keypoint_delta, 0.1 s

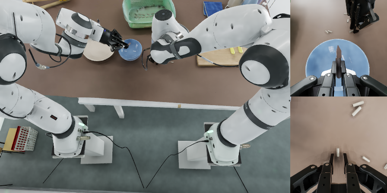R 73 911 571, 0 100 1, 89 0 45, 21. L -105 835 622, 76 65 3, 4 0 -100, 11. Camera 923, 0 93 37, 100 0 0

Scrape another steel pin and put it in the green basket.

R497501503514500506487500492 L500500500499500511500500489
